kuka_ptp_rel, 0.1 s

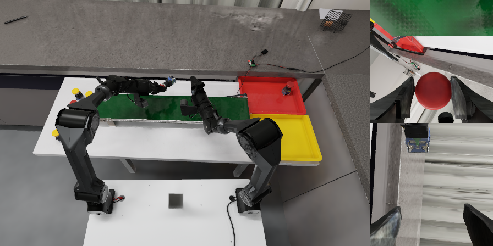R joints 32 104 -45 15 -52 -102, 439 -77 200, 94 32 -6, 4 8 100, 71. L joints -8 113 -78 -73 51 -112, 445 65 172, 33 -79 -52, 61 59 -52, 37. Camera -153 -37 896, 50 0 -87, -1 -100 0

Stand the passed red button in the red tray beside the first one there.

R: PTP_REL {A1 -0.13, A2 0.61, A3 -1.06, A4 -2.16, A5 0.44, A6 -0.14}
R: GRIP(71.6)
L: PTP_REL {A1 -0.76, A2 0.70, A3 0.00, A4 -2.34, A5 -0.19, A6 0.14}
L: GRIP(21.8)
